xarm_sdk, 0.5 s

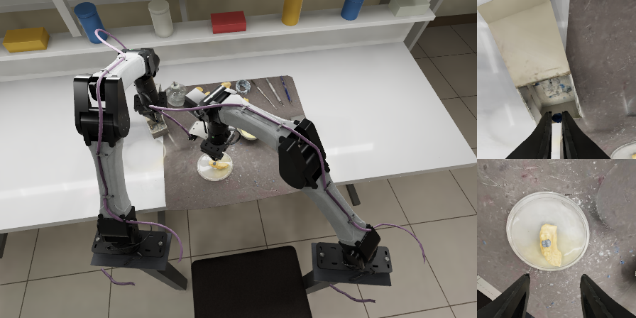R 287 89 80, 1 4 -100, 93 -37 0, 45. L 415 315 64, -5 0 -100, 22 -97 -1, 9. Camera -176 5 872, 49 2 -87, 6 -100 1
right.set_servo_cartesian([286.6, 88.8, 79.5, -179.7, -2.2, 68.1])
right.set_gripper_position(425)
left.set_servo_cartesian([415.4, 315.4, 64.3, -179.6, 3.0, 12.9])
left.set_gripper_position(85)

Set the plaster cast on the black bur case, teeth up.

right.set_servo_cartesian([282.4, 93.3, 71.1, -179.6, 0.6, 71.2])
right.set_gripper_position(416)
left.set_servo_cartesian([416.4, 317.8, 76.9, -180.2, 1.1, 12.3])
left.set_gripper_position(48)
